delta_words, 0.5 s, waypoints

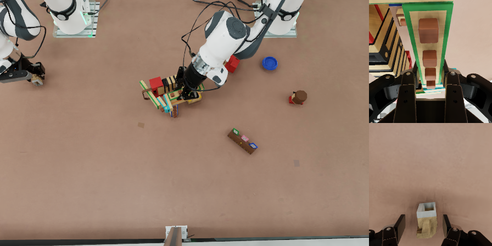R -664 1012 553, 1 100 0, -98 1 -18, 59. L -10 864 408, -47 86 -18, 35 -1 -94, 32. Camera 1050, 1 95 32, 100 -2 0

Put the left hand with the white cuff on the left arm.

R left 5 down 17 near 2 tipleft 1 close 1 L near 1 tipaway 0 close 32
